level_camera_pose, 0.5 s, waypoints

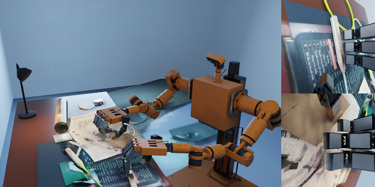R -183 801 1416, -2 100 0, 99 2 -15, 0, tips -137 -63 120, -123 -82 107, -70 -80 94, -51 -106 82. L -7 810 1153, -2 100 0, -60 -1 -80, 57, tips -134 57 131, -153 123 123, -128 150 122, -100 173 117. Base. Head -17 35. Camera 858, 0 34 94, 100 0 0
R454700604498600500599502485000t500500500i500500500m500500500r500500500 L498703538498600500440499420057t500500500i500500500m500500500r500500500 B500500500 E500500

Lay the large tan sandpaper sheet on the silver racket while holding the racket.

R454701604500600500599500485000i500500501m500501500 L498703538498600499441498419056r499501500 E501500
